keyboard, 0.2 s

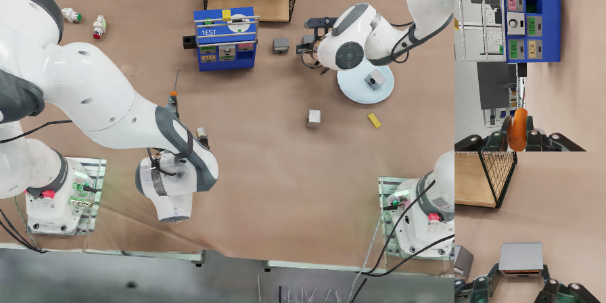R 283 1038 746, -4 77 64, 100 0 7, 50. L -155 921 475, -9 17 98, 2 98 -17, 17. Camera 1061, 0 94 34, 100 0 0

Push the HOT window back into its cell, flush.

R> a2 r11 s10 x40 L> x17
